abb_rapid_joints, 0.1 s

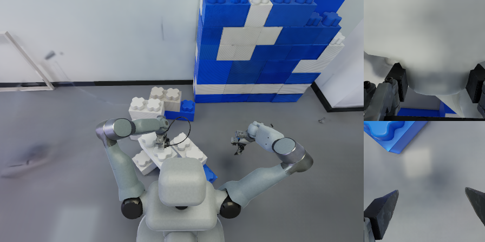R joints -91 -47 21 99 58 4 -48, 396 -396 419, 1 18 -98, 100 -8 0, 81. L joints 110 75 -57 -102 -6 -33 33, 431 124 403, -1 0 -100, 6 100 0, 52. Camera -127 12 1595, 55 -2 -84, -1 -100 1
T_ROB_R: MoveAbsJ [-91.1,-47.3,21.1,99.0,57.5,4.3,-48.1], vmax, fine, tool0;
T_ROB_R: g_MoveTo 81.0;
T_ROB_L: MoveAbsJ [110.1,74.8,-56.5,-102.5,-5.7,-33.2,33.2], vmax, fine, tool0;
T_ROB_L: g_MoveTo 52.0;

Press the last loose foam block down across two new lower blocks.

T_ROB_R: MoveAbsJ [-91.1,-47.3,20.8,98.8,57.5,4.2,-48.1], vmax, fine, tool0;
T_ROB_L: MoveAbsJ [114.1,75.9,-59.3,-98.8,-4.5,-33.0,34.5], vmax, fine, tool0;
T_ROB_L: g_MoveTo 10.6;
